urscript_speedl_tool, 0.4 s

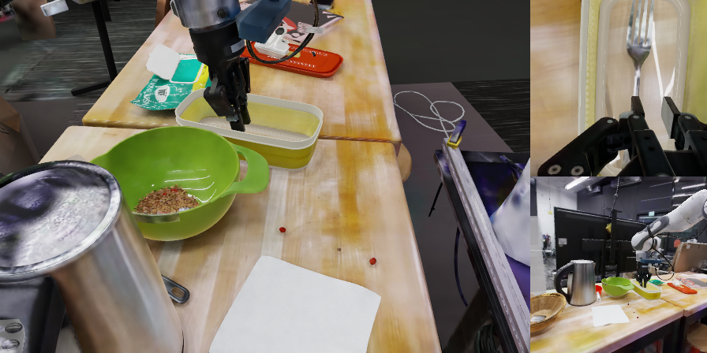R -41 387 595, 21 97 -8, -29 -2 -96, 24. Camera 439, 0 65 76, 100 0 0

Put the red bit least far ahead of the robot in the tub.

speedl(in_tool([0.092, 0.074, -0.067, 0.09, -0.12, -0.63]), a=5)
rq_move(186)
